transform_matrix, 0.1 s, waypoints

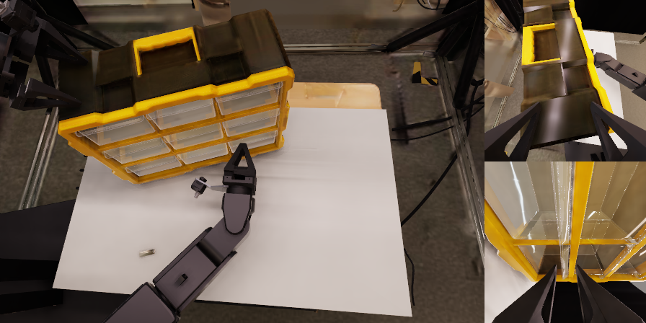R 645 173 102, 25 97 0, 0 0 100, 31. L 397 255 331, 67 -7 -74, -11 -99 1, 80. Camera 640 -81 703, 0 36 -93, 98 -17 -7
right matrix: -0.967 0.001 0.255 0.645 0.255 -0.003 0.967 0.173 0.002 1.000 0.003 0.102; gripper: 0.031
left matrix: 0.736 -0.106 0.669 0.397 -0.074 -0.994 -0.075 0.255 0.673 0.005 -0.740 0.331; gripper: 0.080

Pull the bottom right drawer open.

right matrix: -0.968 0.011 0.252 0.645 0.252 0.002 0.968 0.184 0.011 1.000 -0.005 0.101
left matrix: 0.758 -0.097 0.645 0.395 -0.077 -0.995 -0.060 0.256 0.648 -0.004 -0.762 0.321
